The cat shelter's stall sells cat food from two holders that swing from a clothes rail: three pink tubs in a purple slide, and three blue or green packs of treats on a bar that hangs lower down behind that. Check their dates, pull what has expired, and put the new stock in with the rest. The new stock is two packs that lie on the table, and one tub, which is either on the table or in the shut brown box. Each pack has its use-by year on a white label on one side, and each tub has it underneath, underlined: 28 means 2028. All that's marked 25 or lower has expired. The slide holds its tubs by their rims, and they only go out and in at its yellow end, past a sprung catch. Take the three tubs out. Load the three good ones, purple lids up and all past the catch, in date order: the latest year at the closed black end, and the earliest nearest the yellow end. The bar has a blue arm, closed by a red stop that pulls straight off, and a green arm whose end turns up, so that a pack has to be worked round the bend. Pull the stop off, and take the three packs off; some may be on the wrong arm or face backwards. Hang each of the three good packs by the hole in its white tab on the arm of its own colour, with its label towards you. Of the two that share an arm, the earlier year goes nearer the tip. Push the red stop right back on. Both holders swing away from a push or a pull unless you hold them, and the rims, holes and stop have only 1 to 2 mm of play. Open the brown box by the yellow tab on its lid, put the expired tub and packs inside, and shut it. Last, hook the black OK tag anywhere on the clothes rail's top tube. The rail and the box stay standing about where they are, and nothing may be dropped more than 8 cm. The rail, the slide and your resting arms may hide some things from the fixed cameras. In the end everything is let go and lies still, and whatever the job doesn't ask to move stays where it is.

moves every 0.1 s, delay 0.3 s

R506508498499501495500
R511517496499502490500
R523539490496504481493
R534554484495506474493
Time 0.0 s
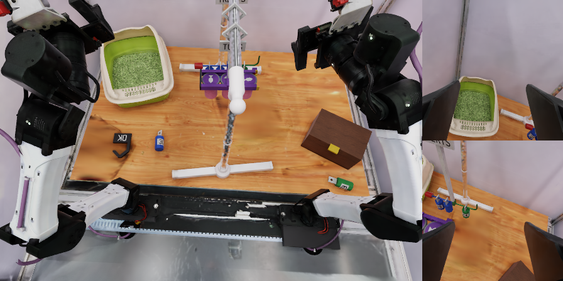C563 R554606370475513596594479528088 L427588366475478594595474519087

R543564479494508469489
R548567478494509467494
R549569479494510466490
R549570481493510465494
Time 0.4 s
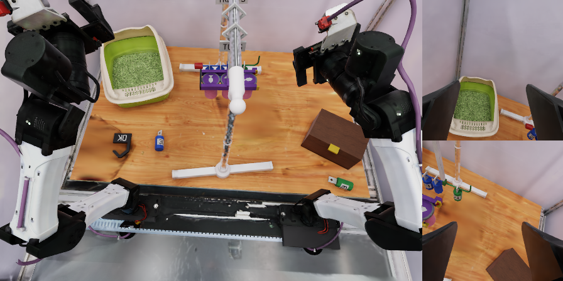C563 R560623366480526595589464528080 L427588366475478594595474519087

R548570482493510465490
R547567482494510465493
R547565482494510465489
R546562483495509466493
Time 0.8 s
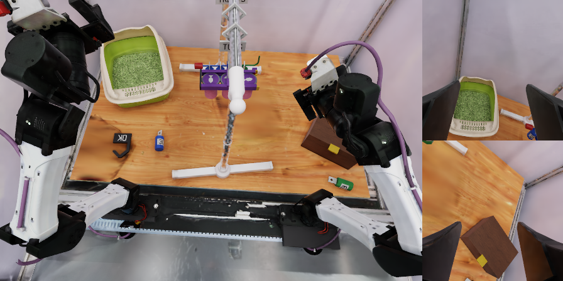C563 R573649358497540592575440529069 L427588366475478594595474519087

R545561484496509466490
R544560485496508466494
R543561485496509467490
R542561484496509467494
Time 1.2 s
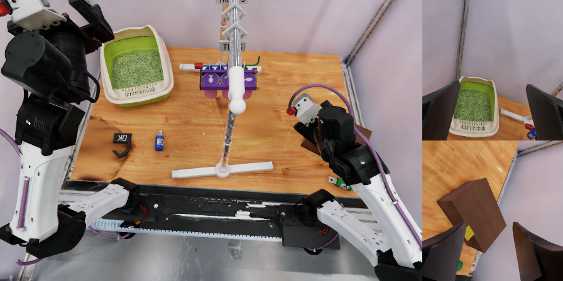C563 R586674350516548586554422533057 L427588366475478594595474519087

R535551486496507474493
R528542487497506480500
R518516494500505488500
R510501499503504493500
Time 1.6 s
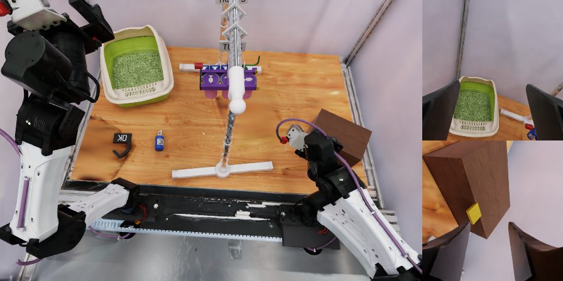C563 R597699343535549580530413540047 L427588366475478594595474519087

R506492502504503496500
R505491502504503497500
R505493501503502497500
R505494501502503498500
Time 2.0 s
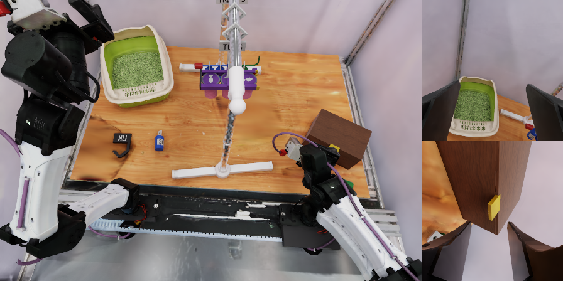C563 R600705342541547578524412541045 L427588366475478594595474519087

R504495500502502498500
R503498500
hold
hold
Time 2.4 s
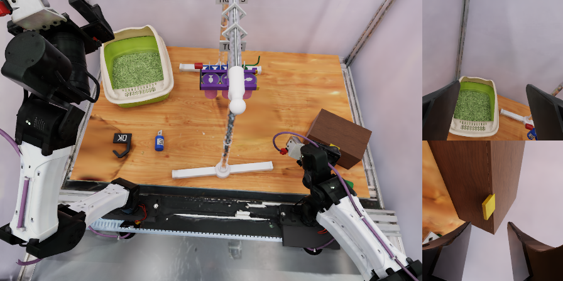C563 R601703342543545578523411539045 L427588366475478594595474519087

hold
hold
R498499508502498501500
R497496517504495502500
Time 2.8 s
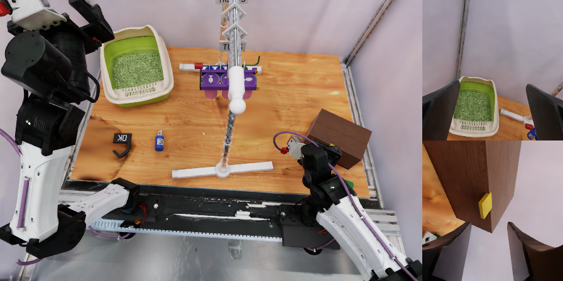C563 R601703342544544578522410538045 L427588366475478594595474519087

R503498525505496502500
R506502530504495501500
R506507527502496501500
R504509524501495501500
R499506518501495502500
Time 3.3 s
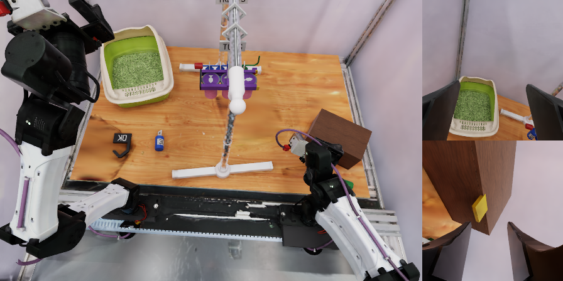C563 R604703345546542578523409535045 L427588366475478594595474519087

R498506513500496502500
R496502507498496502500
R495500503496496502500
R495489501496496503500
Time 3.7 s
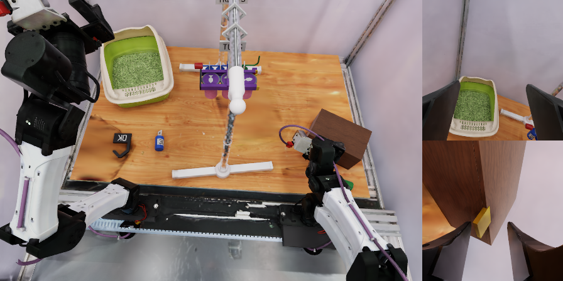C563 R609707349549544575523410538045 L427588366475478594595474519087

R495479501495496503500
R495463507496495503500
R494452512498494504500
R497446519498493504500
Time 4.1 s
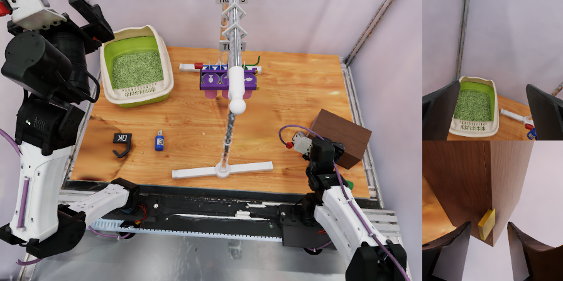C563 R609708348548548573522412543045 L427588366475478594595474519087

R500441526499493504500
R505441534499493504500
R507443539499493504500
R511449545499493504500
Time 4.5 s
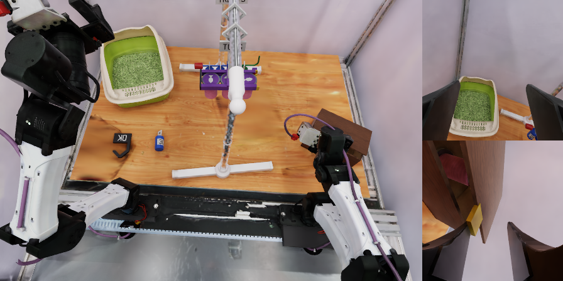C563 R611692351547549574524413542045 L427588366475478594595474519087

R513452549499493504500
R517460554500493504500
R519467556500494504500
R520475556500494503500
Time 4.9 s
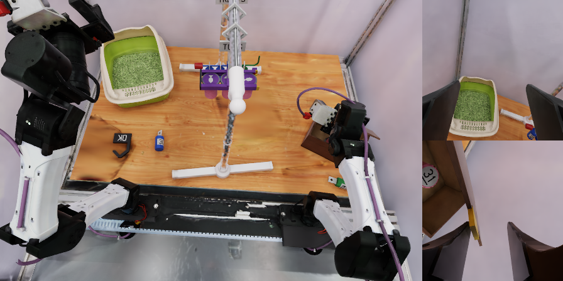C563 R617677363547552571526415545045 L427588366475478594595474519087

R520480557501494503500
R518486553502495503500
R516490549503495503500
R510491539503496502500
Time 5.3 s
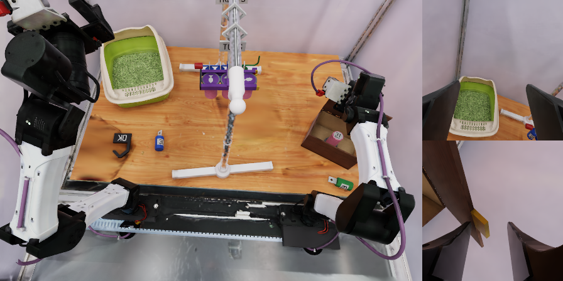C563 R626673377546557568528418549045 L427588366475478594595474519087

R507490531504496502500
R501487521504496502500
R499485516505496502500
R497484513505496501500
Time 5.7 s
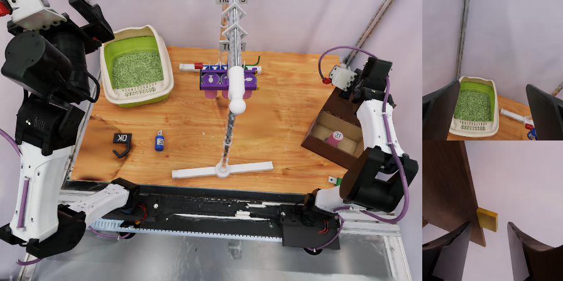C563 R632675388545560566530420552045 L427588366475478594595474519087

R496485512505496501500
R496485511505496501500
R496486511505496501500
R496487510505496501500
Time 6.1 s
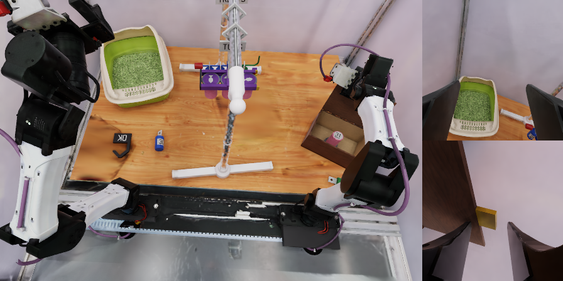C563 R633675389545560566530420552045 L427588366475478594595474519087

R497492507503497501500
R498497504
hold
hold
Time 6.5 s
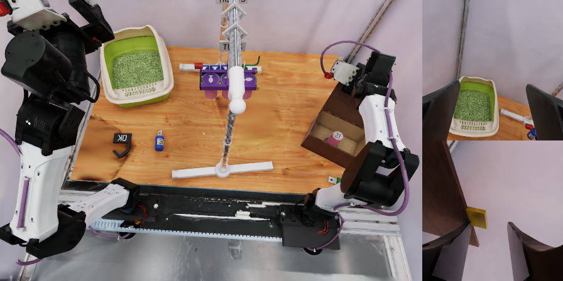C563 R632671391542557570529418550045 L427588366475478594595474519087

hold
hold
hold
R499500494499501500500
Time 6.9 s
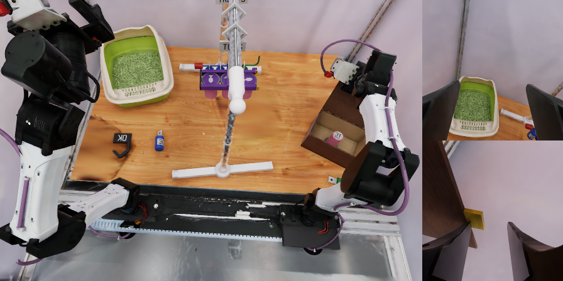C563 R632671392541557571529418549045 L427588366475478594595474519087

R496500489497501501500
R491493479497501501500
R486486470497502501500
R484478469500501500500
R485474472502501499500
R488485481
R491498487
R495504491497502501500
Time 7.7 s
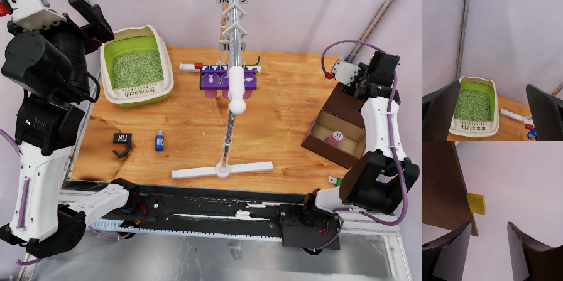C563 R630665386542556572528417548045 L427588366475478594595474519087

R496505492497502501500
R496504492498502501500
R496503493
R496503493
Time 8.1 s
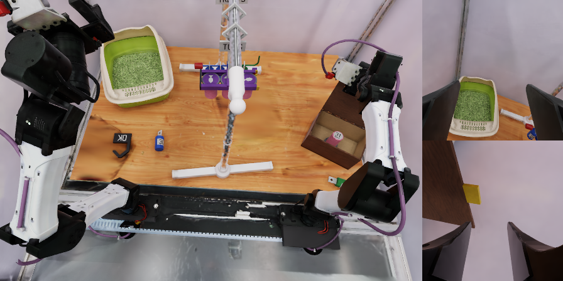C563 R629663384541556572528417548045 L427588366475478594595474519087

R497502494
R499501495
R500502497
R500504499
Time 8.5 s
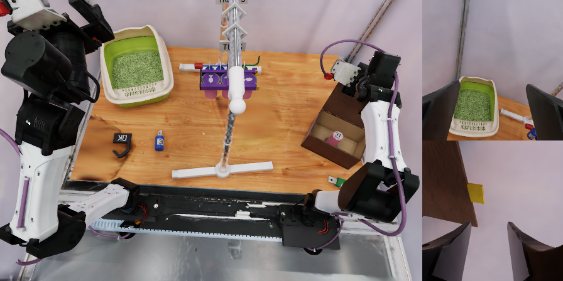C563 R628664383542557571529418549045 L427588366475478594595474519087

R500505500
R500505500
R500505500
R500505500
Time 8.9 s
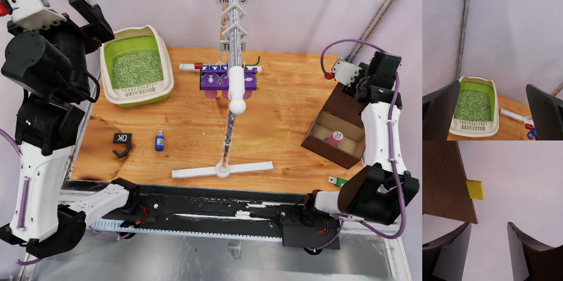C563 R628663383543556571529417548045 L427588366475478594595474519087

R500503501
hold
hold
hold
R495515493492499504500 L516502502502511502500
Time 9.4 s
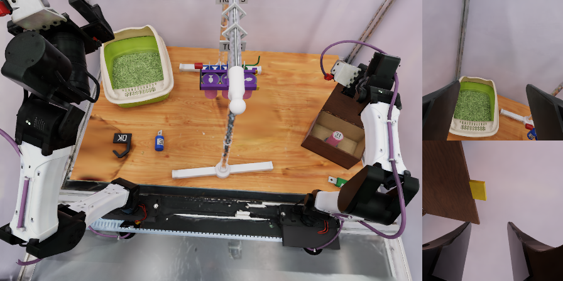C563 R628664382542557570529418549045 L427588366475478594595474519087

R490529485484498508500 L532505504503522503500
R483549474472497515506 L552518504504538507500
R478563466463496521506 L566528503505549510500
R476568464458496525510 L572538501506555512500
R475566463458496526506 L576540499506558513500
R476564464458496526510 L575540497507559513500
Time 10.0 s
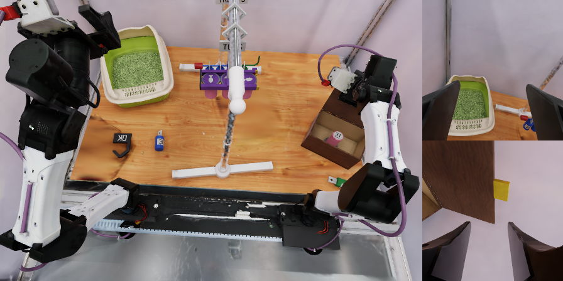C563 R625673378538570561534429561048 L433593367492478597598478503087

R478563464459497525507 L572539495508558513500
R483551471466498521507 L567541494508557513500
R487539479474498516500 L563542495508555514500
R492518488486499510500 L559547498507554514500
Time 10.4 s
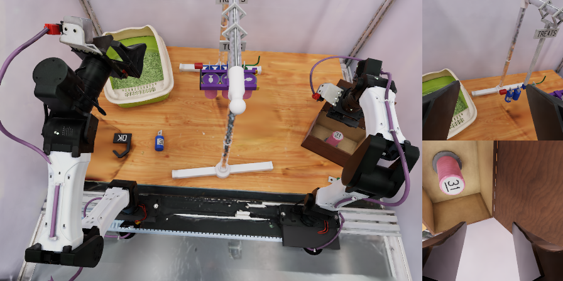C563 R619694370517595527543469585059 L451611370539481590591489459087

R497503496495499506500 L556552499506553514500
R499495499499499504500 L553556500505551513500
R500493500499499503500 L553556499504550512500
R499493500499499503500 L543546500502540508500
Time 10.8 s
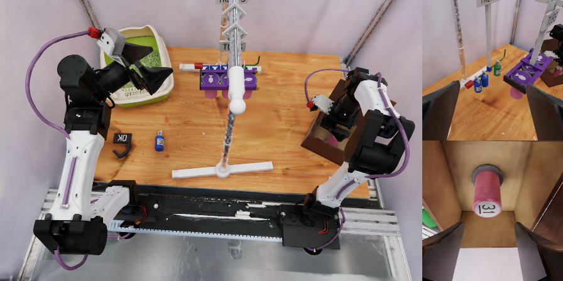C563 R616708365504600501546497589063 L470630372582489556556497417087

R499494500499499503500 L533533502502530506500
R499495499499499503500 L519508498506518502500
R499495498499499503500 L510494496508511501500
R499496498499499503500 L505492493506506500500
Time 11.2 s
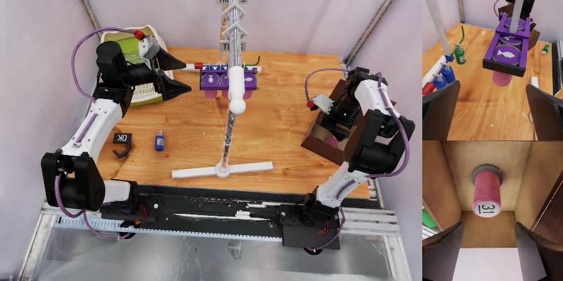C563 R616707365504600502546497589063 L484651375598500518518491402087

R499498498499499503500 L503492494505504500500
R499500498 L503494495503503500500
L503494495503503500500
L503494496503503500500
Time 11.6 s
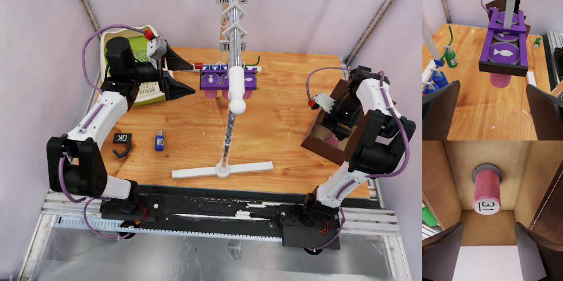C563 R616706365502600502546498589063 L486651375599500512512495401087

L502495497
L501498498
hold
hold
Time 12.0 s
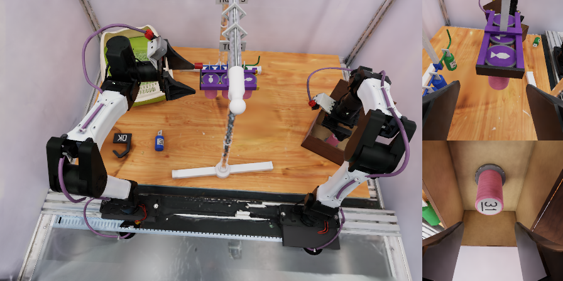C563 R616706364500600501545499589063 L486650374600499509509499400087

hold
R502506504502500499500
R504512508503500498500
R505523507503500498500
R505535504
R503539497
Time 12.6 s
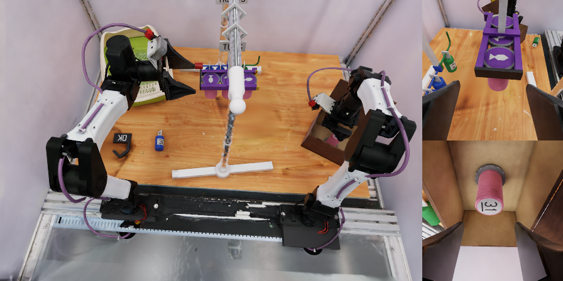C563 R616706365500600502545498589063 L487650374600499508508499400087

R502537495499500500500
R501528496
R500521495499500500500
R499515495
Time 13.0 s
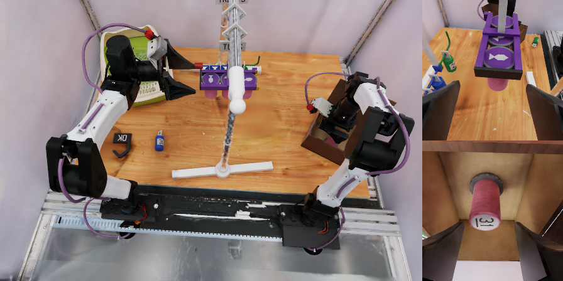C563 R617715365500600501545499589063 L487650374600499508508499400087

R499511496
R499509495
R498508495
R498508494
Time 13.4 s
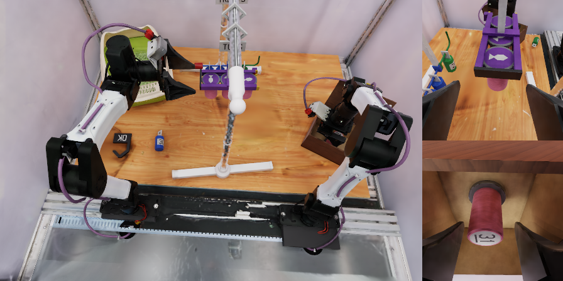C563 R617719365500600502546499589063 L487650374600499508508499400087

R498508494
R498506495
R499503498
hold
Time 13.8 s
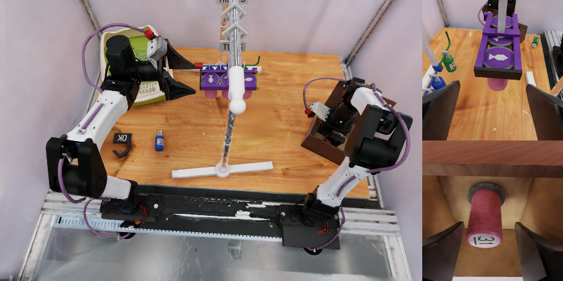C563 R617720364500600501546499589063 L487650374600499508508499400087

hold
hold
hold
R500500499500500500461
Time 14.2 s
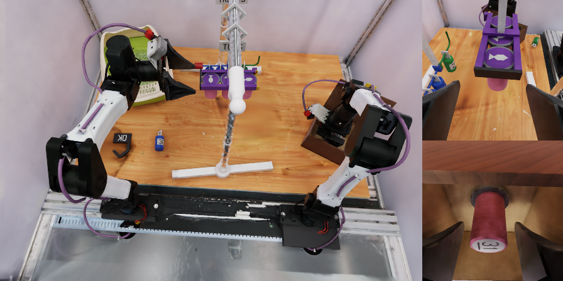C563 R617721364500600501546499589063 L487650374600499508508499400087

R500500499500500500461
R500499499500500499472
R500499500500500499486
R500499499500500500486
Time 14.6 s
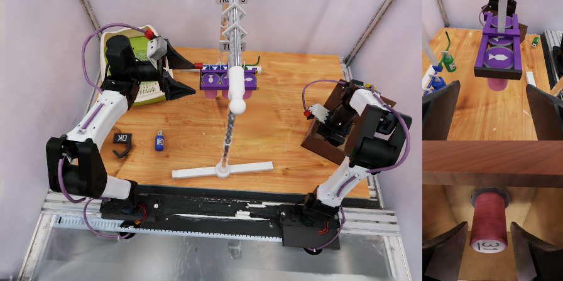C563 R617721364500600501546499589039 L487650374600499508508499400087

R501499499500500500486
R499492497499499501490
R496486495498499502490
R488465503506494504490
R480444510514490507490
R470417522530484508490
R463399532543480509490
R456396538548480508490
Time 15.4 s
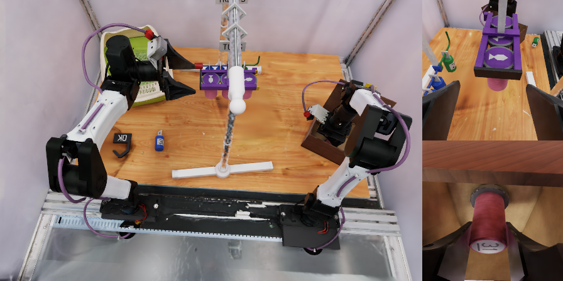C563 R615718362497600501543501590039 L487650374600499508508499400087

R452401541548482508490
R450417557543488512490
R452426576542493515490
R449431588539496520490
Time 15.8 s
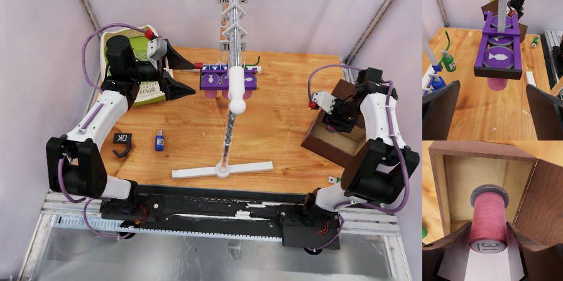C563 R608694368492593535532469590039 L487650374600499508508499400087

R444430592538498523490
R441426588537498526490
R439420584537498527490
R452432581535508525490
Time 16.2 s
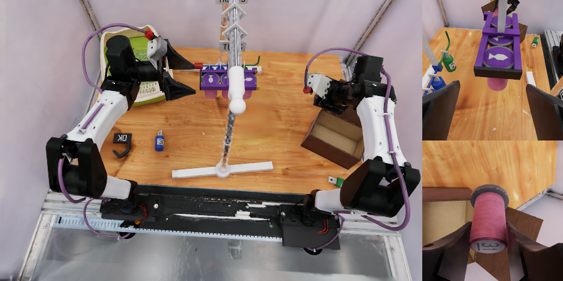C563 R592678387477574564530443577039 L487650374600499508508499400087

R464445581533517524490
R482477577528531523490
R498502573525542524490
R505522559523548527490
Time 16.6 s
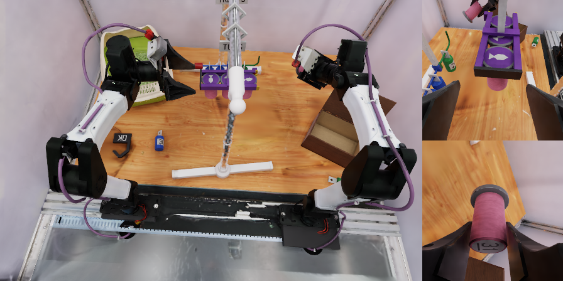C563 R577669408466551579544434561039 L487650374600499508508499400087

R506529548524550530490
R504523532529549534490
R501515522535549537490
R501511506540548540490
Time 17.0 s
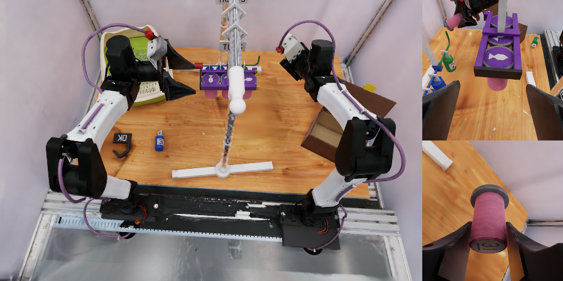C563 R573686424491540591571439534039 L487650374600499508508499400087

R501509496543547542490
R502512481544545543490
R502513471545542543490
R501516470539534536490
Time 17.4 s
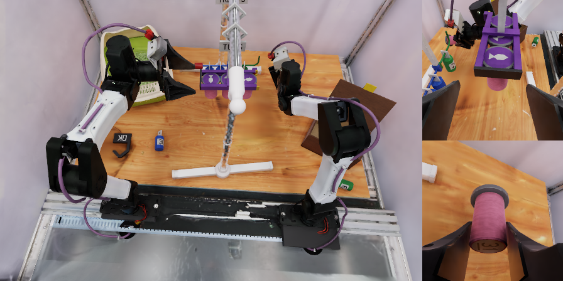C563 R570705425523525594589456490039 L487650374600499508508499400087

R500520473533526530490
R499517486524516520490
R499515495516509512490
R498505502512505508490
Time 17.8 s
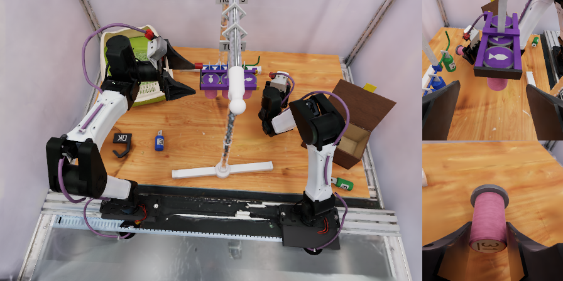C563 R569718417545513588588482457039 L487650374600499508508499400087

R497498504510503506490
R497497504507502504490
R496497504505502504490
R496497504504502503490
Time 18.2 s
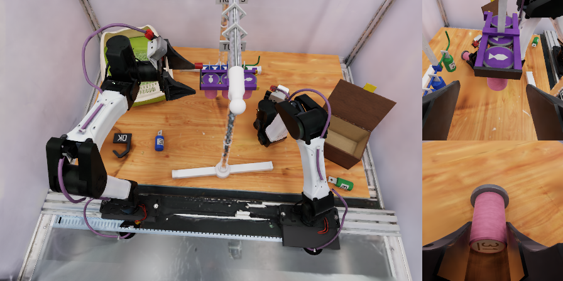C563 R569726414552508585585495448039 L487650374600499508508499400087

R496497504504502503490
R496497504504501503490
R496497504504501503490
R496497504504501503490
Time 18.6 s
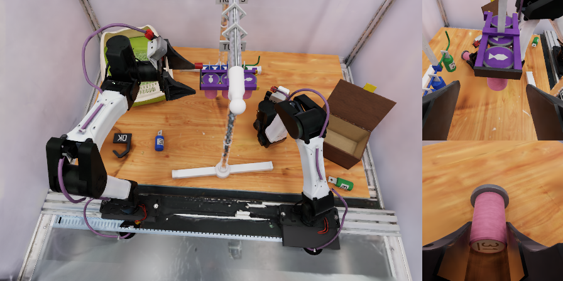C563 R569726414553507585585496448039 L487650374600499508508499400087

R496497504503501502490
R497497503
R497497502
R498497501
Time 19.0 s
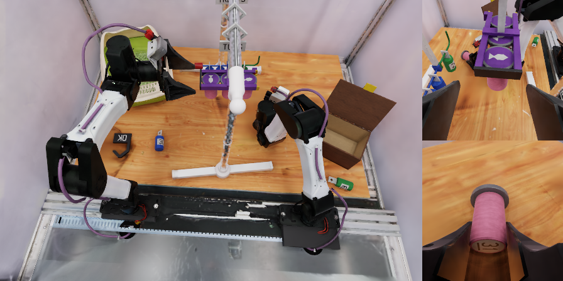C563 R569726414554506584584498446039 L487650374600499508508499400087

R499497501
R499497501
R499497501
R500497501
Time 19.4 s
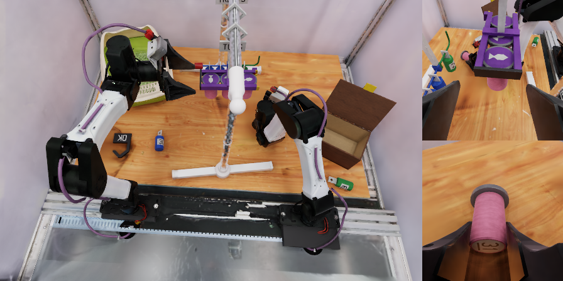C563 R568726414554506584584499446039 L487650374600499508508499400087

R500497501
R500497501
R500497501
R500497501
R500497501
R500497501501499500526
R500497501501499501526
R500498501501500501522
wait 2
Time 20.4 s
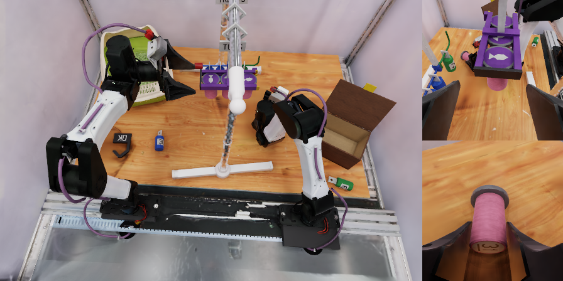C563 R568726415554505584584500446063 L487650374600499508508499400087

hold
hold
R499498494499501500500
R497497488498501499500
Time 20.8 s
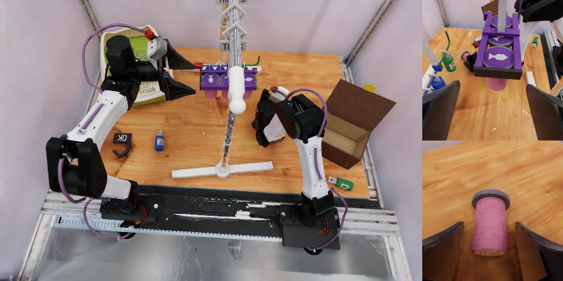C563 R568726415554505584584500446064 L487650374600499508508499400087

R489489479494497499500
R482482470491492499500
R492476470485484502500
R505476478481477505500
R523486474477474511494
R536498467473475515494
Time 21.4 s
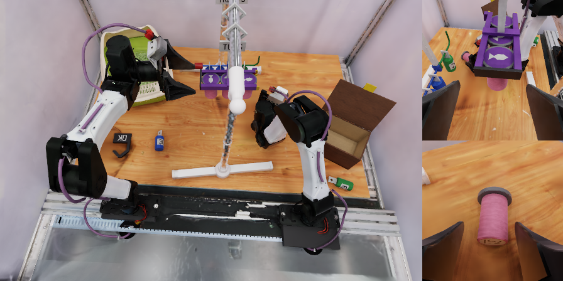C563 R563718409548508587588499452064 L487650374600499508508499400087

R528516455471476520494
R511528450470477524500
R483545454468478529500
R465556459466480531500
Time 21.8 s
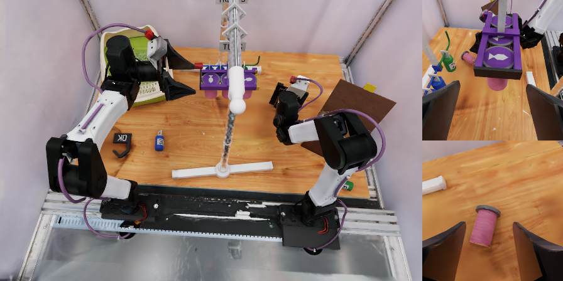C563 R573704405531520593594507467059 L487650374600499508508499400087

R453562462464483534500
R449556464463486535500
R449543465463489537500
R451534464463492537500
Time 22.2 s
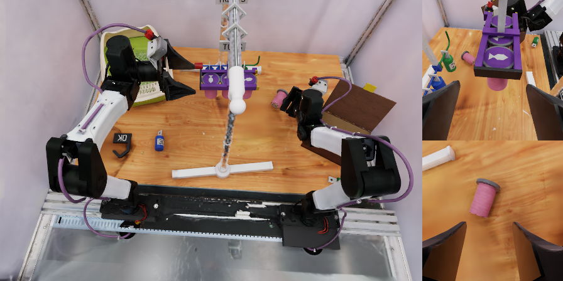C563 R571711394502548587594529482057 L487650374600499508508499400087

R454525460461495537500
R456520456459497537500
R458512454456499537500
R461506453454501536500
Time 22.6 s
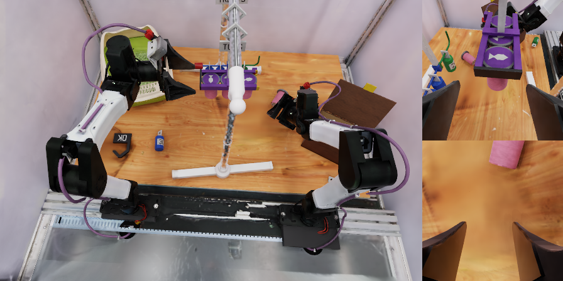C563 R557719386474568568582553478057 L487650374600499508508499400087

R463497453452503536500
R465490454451504535500
R469482456449505535500
R471476459447506535500
